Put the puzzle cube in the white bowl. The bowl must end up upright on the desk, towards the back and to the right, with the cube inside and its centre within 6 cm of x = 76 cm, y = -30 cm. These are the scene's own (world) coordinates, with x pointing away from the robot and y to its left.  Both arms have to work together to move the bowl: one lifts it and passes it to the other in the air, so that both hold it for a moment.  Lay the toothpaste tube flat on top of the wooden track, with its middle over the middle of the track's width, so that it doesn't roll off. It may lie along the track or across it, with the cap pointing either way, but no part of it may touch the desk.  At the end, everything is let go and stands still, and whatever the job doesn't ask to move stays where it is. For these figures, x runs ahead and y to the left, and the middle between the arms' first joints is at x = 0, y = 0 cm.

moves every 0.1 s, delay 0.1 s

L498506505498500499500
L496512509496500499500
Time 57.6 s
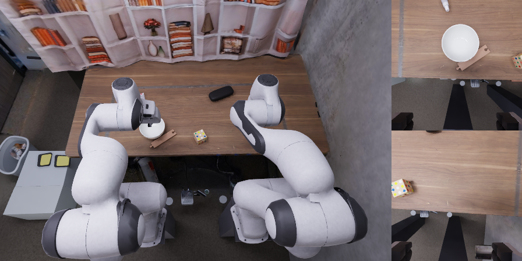C563 R565735383501600499600499506078e570647269 L440734378499600498600502504078e445648265

L491530522492501497487
L487546535487502495487
L482561548483502493487
L480571556480503491494
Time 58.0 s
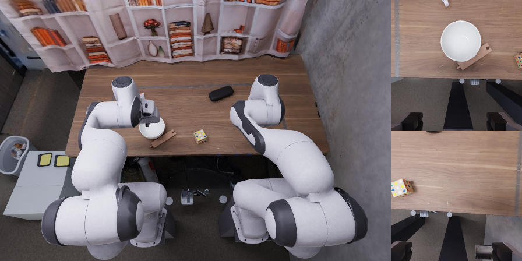C563 R565735383501600499600499506078e570647269 L438741382502600491600499503060e444645278

L479576562479503491484
L478579564479503491500
L478579565479503491484
L479579564479503491495
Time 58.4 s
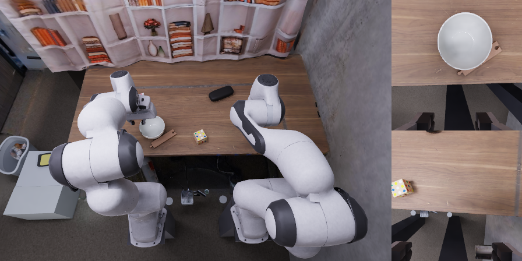C563 R565735383501600499600499506078e570647269 L432761396510596472599490502039e441644312

L479576560479503491486
L480572558479503491500
L484558547483503492492
L488545538487502494500
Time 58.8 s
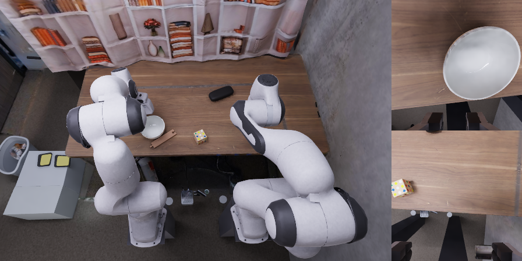C563 R565735383501600499600499506078e570647269 L425780411516588455599483503022e438655342

L494528525492502495500
L498514515495501496500
L500505509497501497500
L500500505498501497500
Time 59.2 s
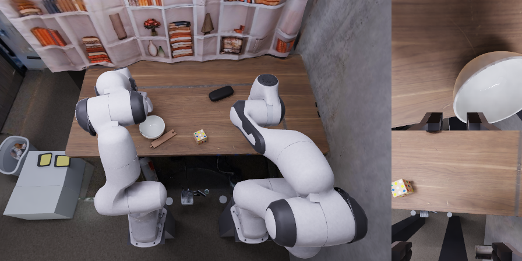C563 R565735383501600499600499506078e570647269 L423787416517585450598482503022e436664353

L500500502498501497500
L500502501498501497500
L500503500
L500504501
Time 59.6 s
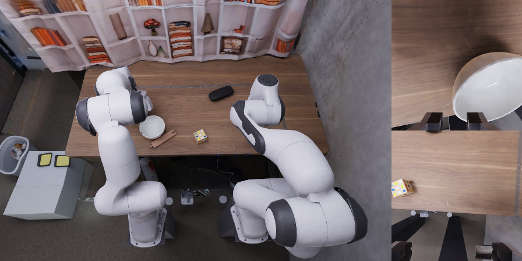C563 R565735383501600499600499506078e570647269 L423786417519584449598480502022e436665354

L500503500
L501501501
hold
hold
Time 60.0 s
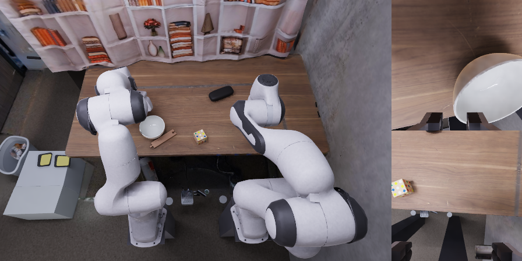C563 R565735383501600499600499506078e570647269 L423788417519583448598479502022e436665355

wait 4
L502508492
L504516487
L504521483
L504522484
